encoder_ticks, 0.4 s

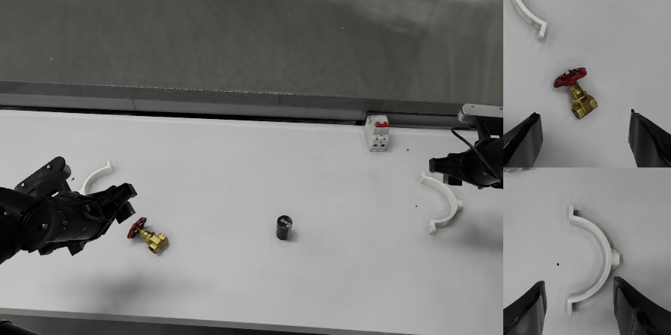R joints -12 82 -49 7 32 -13, 336 -347 142, 48 -3 -87, -5 -100 0, 45. L joints -18 53 -25 2 32 -49, 215 252 149, 55 -11 -83, 42 -82 39, 63. Camera -151 9 716, 65 2 -76, 4 -100 0
1915,2979,1491,2128,2411,1906,45,1847,2647,1768,2071,2411,1486,63

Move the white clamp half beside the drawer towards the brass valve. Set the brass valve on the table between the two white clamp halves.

1873,3170,1325,2108,2511,1896,45,1767,2870,1612,2133,2529,1213,62
